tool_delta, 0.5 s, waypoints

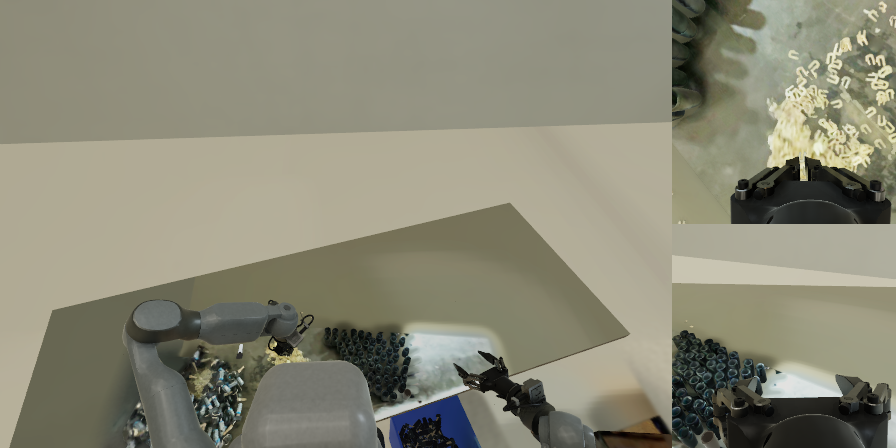R 375 997 351, -34 58 74, 91 1 41, 89. L -186 1214 446, 0 100 0, -65 0 -76, 8. Camera 1236, -1 75 67, 100 1 0

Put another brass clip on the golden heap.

L500502502499500500496
